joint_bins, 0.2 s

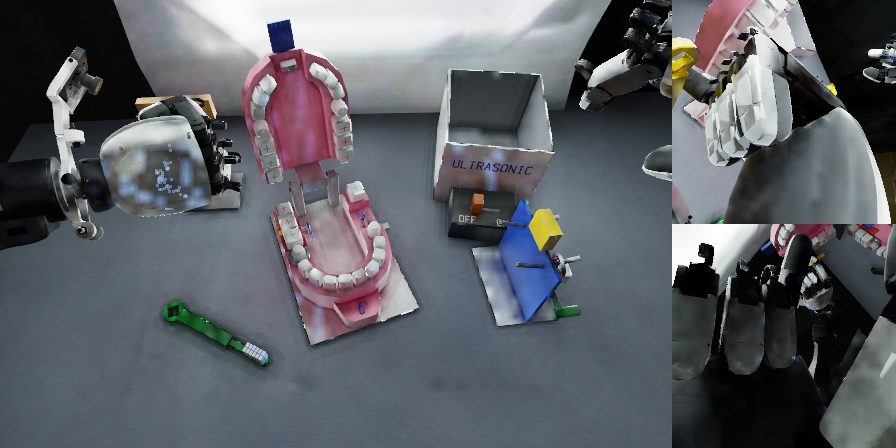R joints -26 -31 50 -41 30 -48, 451 -198 234, 15 42 -90, -63 -66 -41, 54, tips 38 111 71, 39 34 79, 25 72 4, 39 72 -9, 54 69 -26. L joints 48 -62 93 53 -64 88, 556 219 141, 58 -9 -81, -5 -100 7, 14, tips 32 -89 67, 31 -50 67, 17 -69 6, 32 -69 -7, 46 -70 -20. Camera 180 42 485, 59 3 -81, -1 -100 -5

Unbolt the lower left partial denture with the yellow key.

128 128 128 128 128 128 150 128 128 128 128 128 128 128 128 128 128 128 128 128 128 128 128 127 129 129 127 129 0 128 128 128 128 128 128 128 128 128 128 128 128 128 128 128
